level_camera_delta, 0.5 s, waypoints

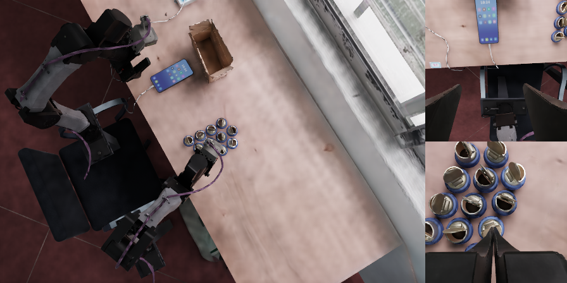R -8 1243 144, 49 61 63, 80 -2 -60, 0. L -243 972 397, 42 88 22, 45 1 -89, 87. Camera 1289, 0 99 16, 100 0 0

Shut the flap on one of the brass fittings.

R486470497502494493500 L500500500
